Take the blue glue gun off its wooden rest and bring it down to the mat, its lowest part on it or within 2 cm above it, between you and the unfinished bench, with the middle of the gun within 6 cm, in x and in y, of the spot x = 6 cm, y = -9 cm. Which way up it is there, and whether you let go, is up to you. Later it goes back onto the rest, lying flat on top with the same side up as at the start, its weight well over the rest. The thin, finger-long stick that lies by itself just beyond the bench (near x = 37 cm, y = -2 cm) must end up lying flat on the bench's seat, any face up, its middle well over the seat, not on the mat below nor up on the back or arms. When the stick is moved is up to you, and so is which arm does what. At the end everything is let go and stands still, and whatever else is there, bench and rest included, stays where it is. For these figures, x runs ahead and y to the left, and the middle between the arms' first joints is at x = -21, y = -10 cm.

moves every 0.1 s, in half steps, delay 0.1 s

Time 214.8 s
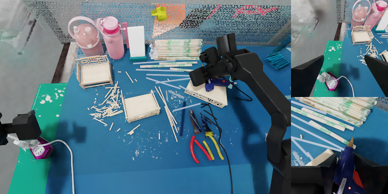C568 R563666346482591539591500542029 L411618286493569572600501509086

R500454500
R500474500
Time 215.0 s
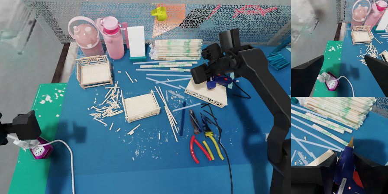C568 R563661346482590539591500542029 L411618286493569572600501509086

R502490500
hold
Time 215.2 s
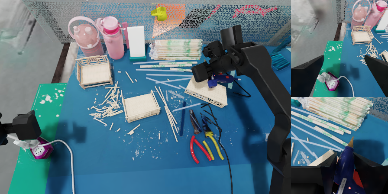C568 R563659346482590539591500542029 L411618286493569572600501509086

hold
hold
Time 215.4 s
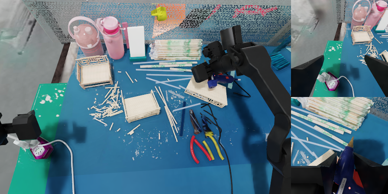C568 R563659346482590539591500542029 L411618286493569572600501509086

hold
R487498482
R476498462500498498490
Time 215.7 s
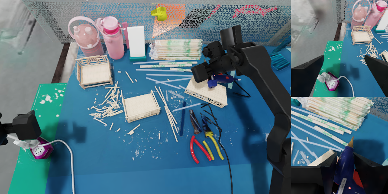C568 R563659346482590539591500542029 L411618286493569572600501509086

R455498432500496498490
R443496414500494500490
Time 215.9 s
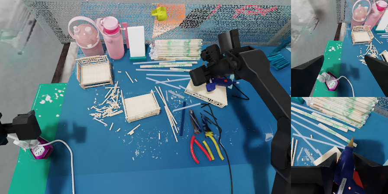C568 R560659341482590538590500543029 L411618286493569572600501509086

R436498398500494500490
R432498396500494500490
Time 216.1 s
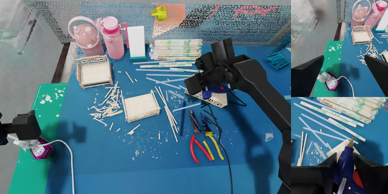C568 R554659331481590538589500545029 L411618286493569572600501509086

R432496394500494500490
R432498394
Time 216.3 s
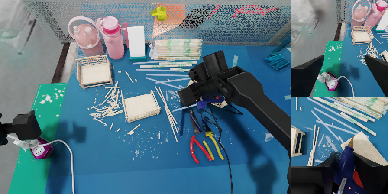C568 R547658321480590538588499547029 L411618286493569572600501509086

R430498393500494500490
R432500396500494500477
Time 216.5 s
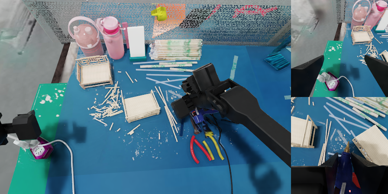C568 R540657310480590538587499549012 L411618286493569572600501509086

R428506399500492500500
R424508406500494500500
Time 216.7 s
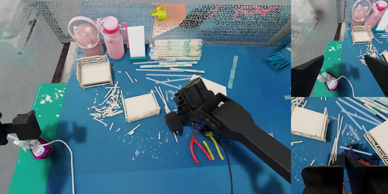C568 R533657299479590538586499551000 L411618286493569572600501509086

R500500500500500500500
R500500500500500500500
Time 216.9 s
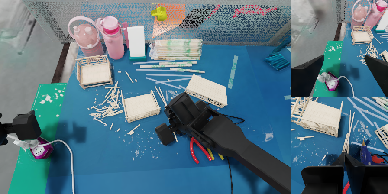C568 R527657292478590537585499553000 L411618286493569572600501509086

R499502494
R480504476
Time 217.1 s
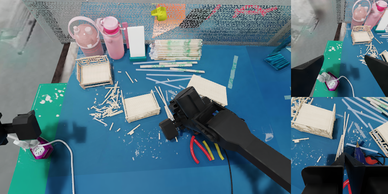C568 R529657294479590538585498552000 L411618286493569572600501509086

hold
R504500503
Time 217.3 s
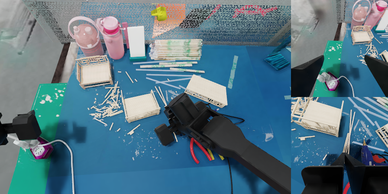C568 R527658292478590537585499552000 L411618286493569572600501509086

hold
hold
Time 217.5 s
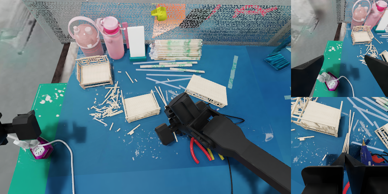C568 R527658292478590537585499552000 L411618286493569572600501509086

hold
R515504505500492500516
R533510509498486500516
R552518517496476497540
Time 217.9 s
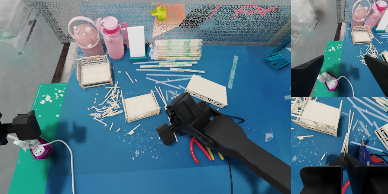C568 R529658293477590537584499555011 L411618286493569572600501509086

R562520518496472497524
R568522519498468498540
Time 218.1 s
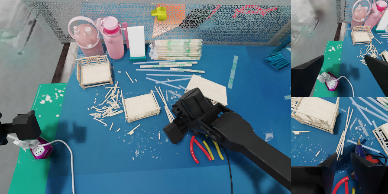C568 R535660295475591533579500562037 L411618286493569572600501509086

R568522519498470500525
R556518515498474500531
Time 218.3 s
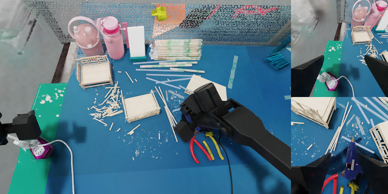C568 R542662297471591529572500570064 L411618286493569572600501509086

R544514513498478500513
R521508506498488500508
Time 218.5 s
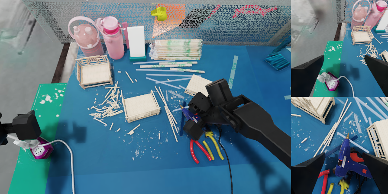C568 R547663298468591526565501576083 L411618286493569572600501509086

R506504501
hold
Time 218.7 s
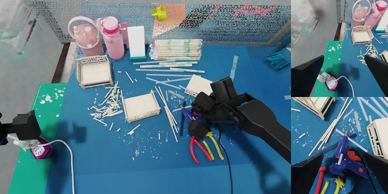C568 R549664299467591524562502578086 L411618286493569572600501509086

hold
hold
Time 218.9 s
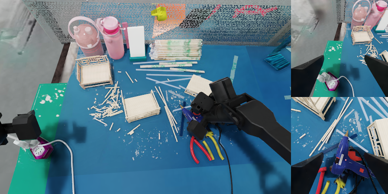C568 R549664298467591524562502578086 L411618286493569572600501509086

hold
R490512511500500500490
R481524519500498500490
R474534522500496500486
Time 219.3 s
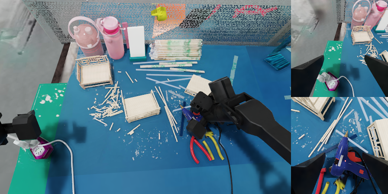C568 R548665300467591524562502578075 L411618286493569572600501509086

R472538524500496498491
R479538515500498498486
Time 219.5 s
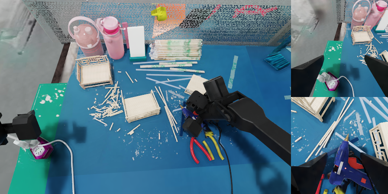C568 R545669302467592523561502579063 L411618286493569572600501509086

R488532510
R495532505500500500487
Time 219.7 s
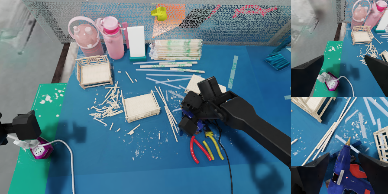C568 R543673303468592523560501580054 L411618286493569572600501509086

R498532502
R500520500500500500477
